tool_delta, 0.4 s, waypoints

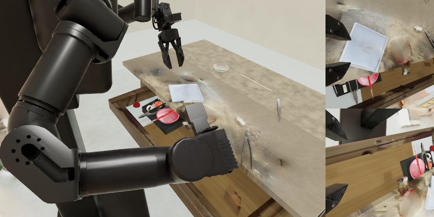R 88 572 470, -11 83 55, 96 -5 28, 84. L 59 493 962, 24 84 -48, -91 3 -40, 45. Camera 603, 0 61 79, 100 0 0

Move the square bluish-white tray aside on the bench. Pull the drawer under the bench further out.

R491468518523494474497 L529516520483491523489
